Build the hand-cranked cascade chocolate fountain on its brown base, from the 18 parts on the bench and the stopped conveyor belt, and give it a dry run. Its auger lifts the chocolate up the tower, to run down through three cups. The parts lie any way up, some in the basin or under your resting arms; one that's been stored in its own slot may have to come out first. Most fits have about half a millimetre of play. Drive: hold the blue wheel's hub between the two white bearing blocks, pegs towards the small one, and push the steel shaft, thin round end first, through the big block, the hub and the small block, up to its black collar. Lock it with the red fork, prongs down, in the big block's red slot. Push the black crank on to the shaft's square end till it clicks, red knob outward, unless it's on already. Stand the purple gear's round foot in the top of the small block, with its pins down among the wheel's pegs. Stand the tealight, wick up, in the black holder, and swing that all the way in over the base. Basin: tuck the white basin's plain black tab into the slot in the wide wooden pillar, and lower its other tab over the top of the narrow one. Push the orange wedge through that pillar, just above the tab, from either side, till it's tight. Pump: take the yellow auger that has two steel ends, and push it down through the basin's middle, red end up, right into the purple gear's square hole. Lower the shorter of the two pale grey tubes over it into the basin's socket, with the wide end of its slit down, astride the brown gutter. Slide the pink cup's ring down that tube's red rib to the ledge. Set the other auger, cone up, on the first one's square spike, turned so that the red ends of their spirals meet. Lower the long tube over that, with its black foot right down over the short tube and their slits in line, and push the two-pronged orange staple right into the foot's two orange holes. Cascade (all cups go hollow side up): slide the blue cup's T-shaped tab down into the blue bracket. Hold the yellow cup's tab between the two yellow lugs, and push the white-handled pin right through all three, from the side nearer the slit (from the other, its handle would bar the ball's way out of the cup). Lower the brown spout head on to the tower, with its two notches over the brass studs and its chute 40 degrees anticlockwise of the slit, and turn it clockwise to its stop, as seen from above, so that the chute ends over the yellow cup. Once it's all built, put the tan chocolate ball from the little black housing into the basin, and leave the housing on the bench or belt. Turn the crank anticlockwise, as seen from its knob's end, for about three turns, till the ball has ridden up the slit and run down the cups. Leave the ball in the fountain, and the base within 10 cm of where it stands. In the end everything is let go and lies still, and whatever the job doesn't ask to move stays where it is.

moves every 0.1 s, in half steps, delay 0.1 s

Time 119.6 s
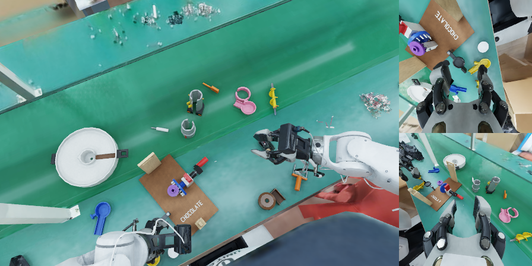C571 R541664303408532522523499597040e653609241 L473694236521597510502509400059e403595194

L517544459490512518500
L514542462492510514500
L510542467492508514500
L510540467492508514500
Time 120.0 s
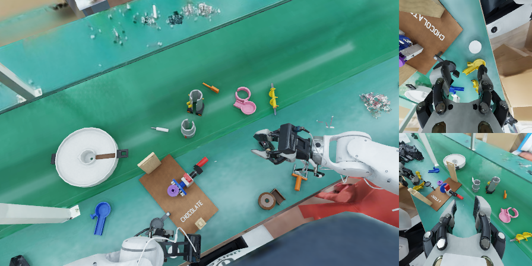C571 R541664303408532522523499597040e653609241 L476704229507600503494503400059e407601207

L508534475493506510500
L506524481495504507500
L502520490
L505520493
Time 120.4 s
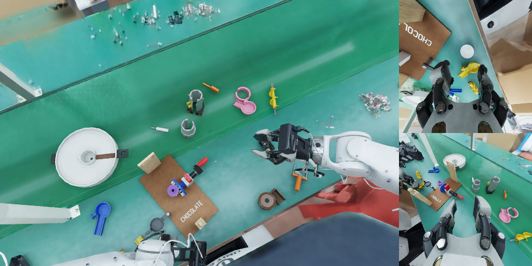C571 R541664303408532522523499597040e653609241 L477708225502600500491500400059e410605213

L504518495
L502516494
L502516494499500502500
L504516495
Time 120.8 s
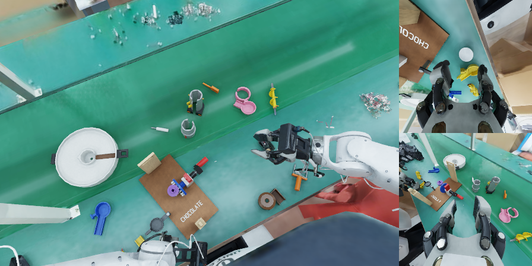C571 R541664303408532522523499597040e653609241 L477711224501600499491500400059e411607214

L504516495
L501510498
L501504498
hold
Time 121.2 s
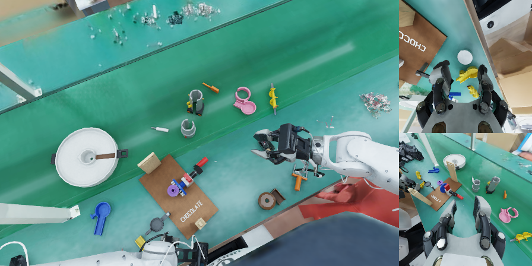C571 R541664303408532522523499597040e653609241 L478713224500600499491499400059e412609216

hold
L499516502
L499526502
L497526501
L501522498
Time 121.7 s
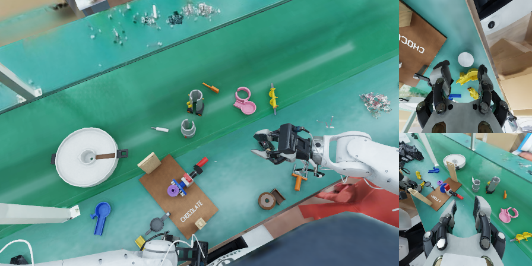C571 R541664303408532522523499597040e653609241 L478716224501600499491499400059e413611216

L502518496
L502516494
L503516497
L503516497
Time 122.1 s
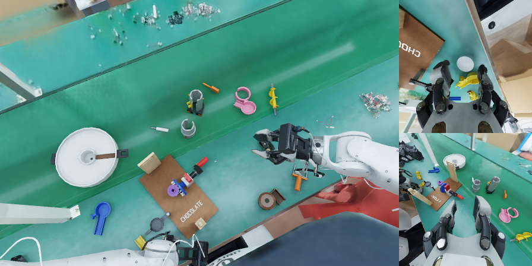C571 R541664303408532522523499597040e653609241 L478720224500600499491499400059e414613217

L503516497
L501510498
L501504498500500500460
L500502500500500500460
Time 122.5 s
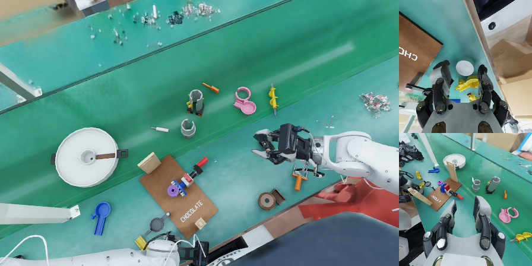C571 R541664303408532522523499597040e653609241 L479722224500600499491499400049e415615218

L498500499500500500460
L498500499500500500462
L500500500500500500462
L498500499500500500462
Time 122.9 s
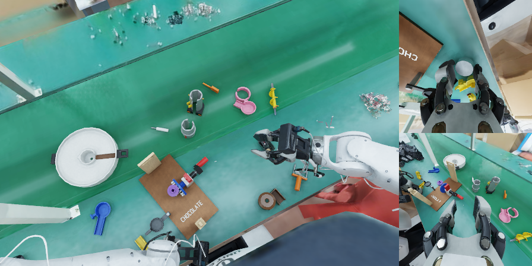C571 R541664303408532522523499597040e653609241 L479722224501600499491499400039e415615218

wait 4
L500500500499502502514
L500500500499502502511
L500500500500500500509
hold
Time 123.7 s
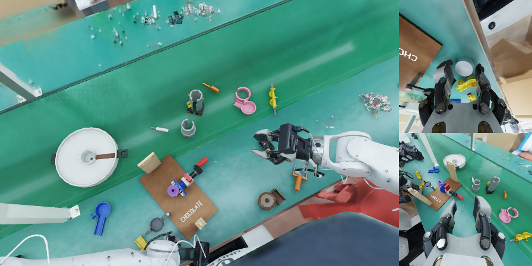C571 R541664303408532522523499597040e653609241 L479722223500600499491499400047e415615218

hold
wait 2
L502500501496500505500
L504500500491500511500
L510498502487502514500
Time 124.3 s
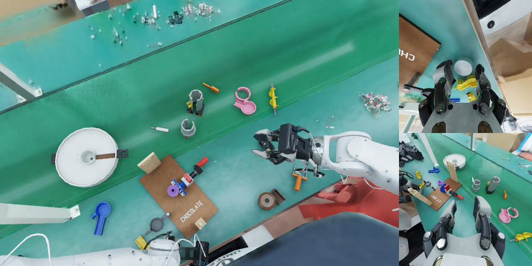C571 R541664303408532522523499597040e653609241 L478722223497600496491496400048e416615219

L511498500487502516500
L510498502487502514500
L513498501488502512500
L507500503494502508460
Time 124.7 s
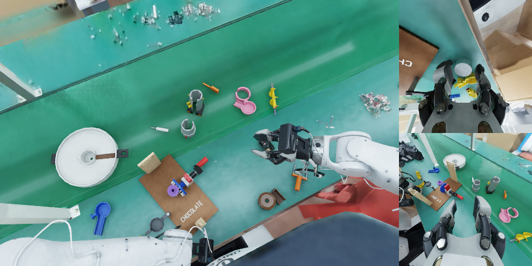C571 R541664303408532522523499597040e653609241 L479722223486598487492486401048e423618226

L506500502499502502460
L503500499500500500462
L503500499500500500462
L503500499500500500462
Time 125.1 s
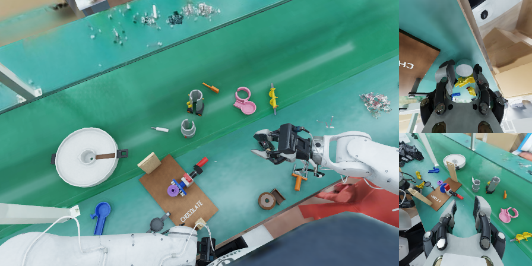C571 R541664303408532522523499597040e653609241 L480722223484598486491484402039e425619228

hold
hold
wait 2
L502476501
L502452501
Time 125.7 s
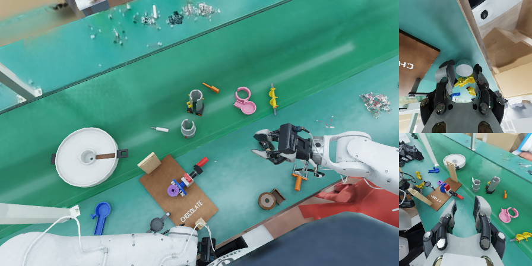C571 R541664303408532522523499597040e653609241 L480721223484598485491484402039e425618228

L497444512510506491490
L494446519520512484490e463434480
L492466518525516482490e461444468
L488486519528516481490
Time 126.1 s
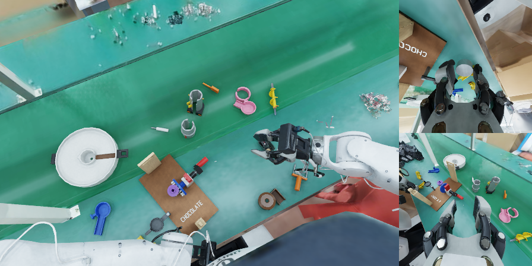C571 R541664303408532522523499597040e653609241 L481711226493600499482497402039e418609223

L489498511524516480490
L487500510523516482490
L489498511523514482490
L487498510523514482490
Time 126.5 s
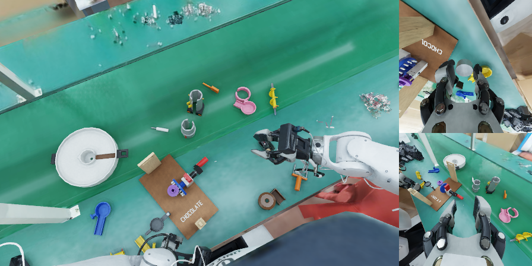C571 R541664303408532522523499597040e653609241 L480711230507598516473517405039e411605214

L488496512524514480490
L488494512523514482490
L492488514523514482490
L494484515524514480490
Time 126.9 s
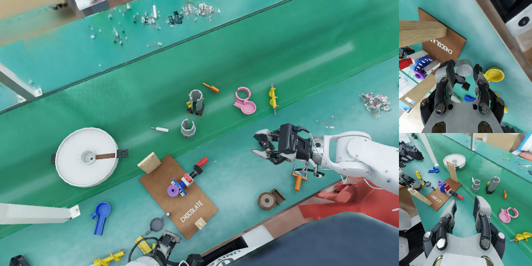C571 R541664303408532522523499597040e653609241 L480709233525591532466539414039e405601202

L493478517524514480490e480482429
L493474517522514479490e484484430
L496464520523512477490
L498458521523512477490
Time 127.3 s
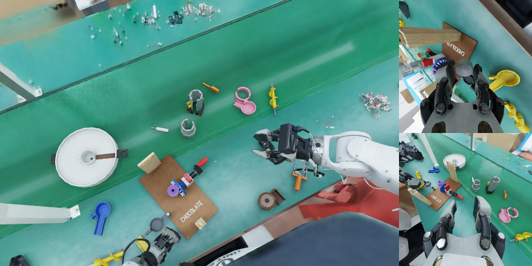C571 R541664303408532522523499597040e653609241 L481703237547577543465561429039e402597188

L504446521523514477490
L506438522523514477490
L506434527521512476490
L507434529520512474490
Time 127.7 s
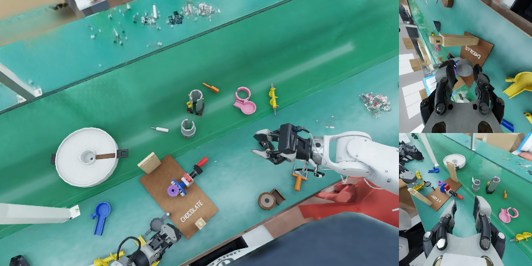C571 R541664303408532522523499597040e653609241 L484692240563561548470576442039e401595180

L502460520511506485490
L498466525510504482490
L504452532514508471490
L497452542515506469490
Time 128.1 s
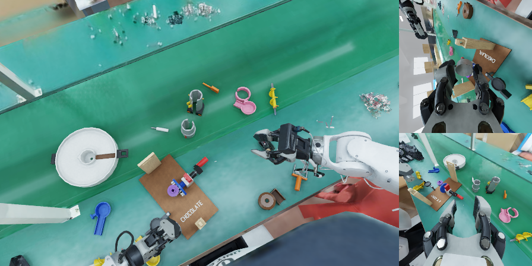C571 R541664303408532522523499597040e653609241 L486682245575544548481585451039e401594177

L497456542513504469490e499520523
R481488490495494496500 L496462544514504467490e501528533
R464478478490486493500 L496468546512502466490
R446464468489480495510 L495478542508502471490
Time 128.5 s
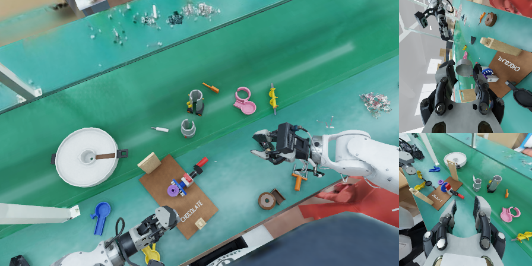C571 R539664301408535519521501598040e653609243 L486672254585519549502592461039e401598183

R442462467487480495510 L493482536506502475490
R442462467487478495506 L495484533505500478490
R441464471487478495508 L494486534503500477490
R438468472485478494507 L493484536505500474490
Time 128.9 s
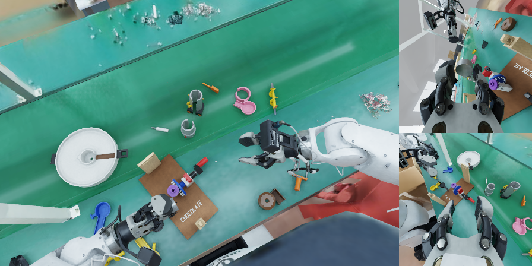C571 R526656294409541499505513599052e649609255 L485667262587498549522591465039e402605191

R443474476487480495500 L491488535506500476490e508548512
R440480479485480494500 L494488534506500476490e509554508
R434484481481478494500 L491482542505498472490
R445486485486482496500 L494486534503498477490
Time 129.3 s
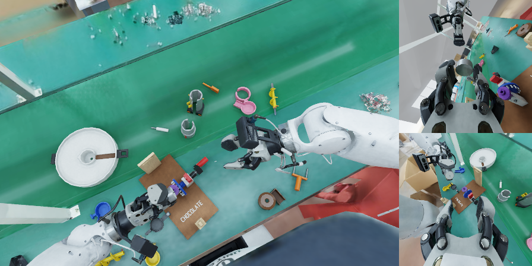C571 R516653289412543483494525597056e643608269 L484664268586482548537587468039e404613194

R445496492484482497500 L494488534503500477490
R436504492476480496500 L493482538505500472490
R447508497483484495500e437510560 L494488530504500480490e518546508
R454512496486488496500e444518546 L496496520503500488490e512536498
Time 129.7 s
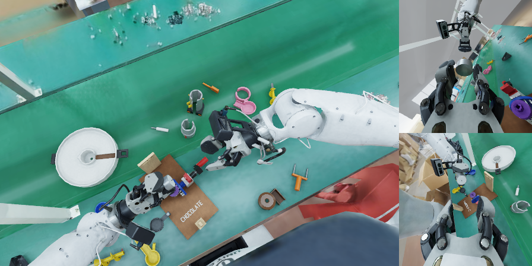C571 R504652287416542466482538591056e630607284 L483661275581465547552580471039e408622199

R451508492483488499500 L495494517503498488490
R454512491484488497500 L496492516502498490490
R460510496488490497500 L497494512501500492490
R477506497493494497500 L497496507
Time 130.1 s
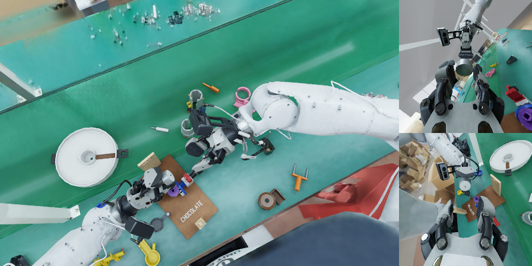C571 R495653286420539455475547585056e619609292 L482660278578458547558577472039e410627199

R483508493
R484508491 Le500510489
R485510489497498501500 Le501510487
R488508493 L497500503
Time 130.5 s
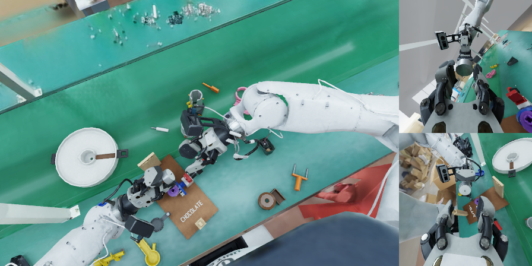C571 R491654284421538452474550583056e615610294 L482659278578457546559576472039e410628199

R488508493
R488508493
R488508493498498499500
R490506493
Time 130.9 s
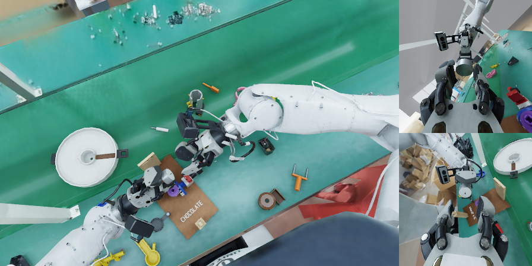C571 R488656283421538451473550582056e612610295 L482659279577457547559576472039e410629198

R495504496
hold
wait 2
R489508489498502499500
R481512483498504499500
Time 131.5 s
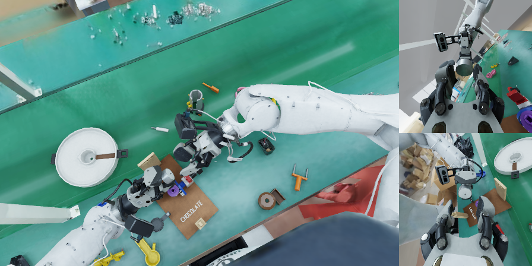C571 R487656283421537451474551582056e611611296 L482659279577457547559576472039e410629198

R482514477498502499500
R489508485
R489506489
R489506491
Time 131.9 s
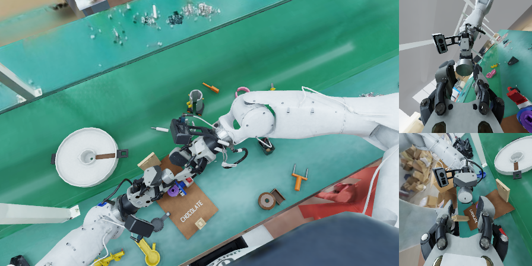C571 R484658280420537452475552582056e609612297 L482659279577457547559576472039e410629198

R489506491
R488506493
R488506493
R489508491
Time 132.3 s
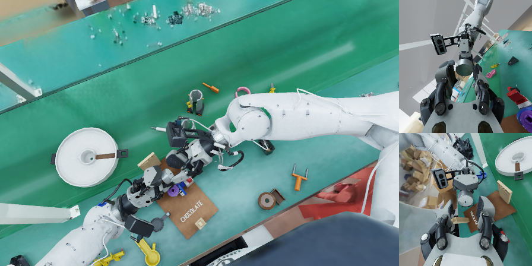C571 R482659279420537452475552582056e607612297 L482659279577457547559576472039e410629198

R493506495
R497502497500500500460
R500500500500500500460
R500502500500500500460
